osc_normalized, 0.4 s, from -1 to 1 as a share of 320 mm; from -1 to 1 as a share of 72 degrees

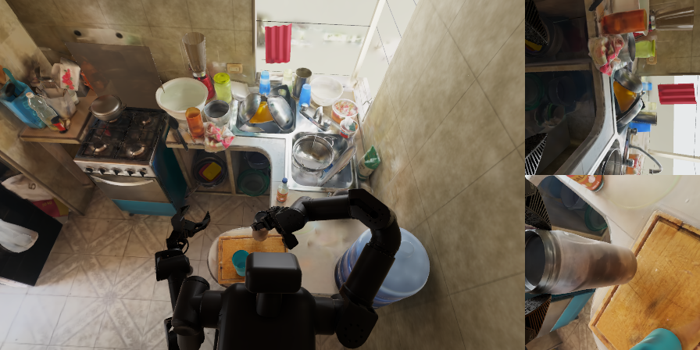R 402 32 238, 37 30 -88, -64 77 0, 74. L 486 333 171, 93 -26 -27, -27 -96 1, 95. Camera -103 27 1383, 55 1 -84, 5 -100 2

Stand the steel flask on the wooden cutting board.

[-0.075, 0.135, 0.003, -0.001, 0.001, 0.094, 0.30, 0.000, 0.000, 0.000, 0.000, 0.000, 0.000, -1.00]
